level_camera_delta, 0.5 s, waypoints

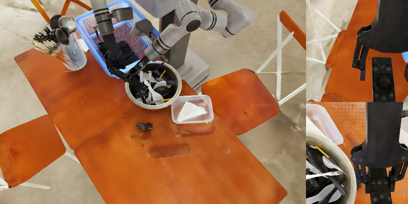R -142 683 496, 22 73 -65, -47 -50 -72, 64. L -95 690 458, -62 76 -17, 43 52 74, 34. Camera 916, 0 89 45, 100 0 0

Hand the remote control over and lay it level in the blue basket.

R503508489500500500497 L500500500500500500466
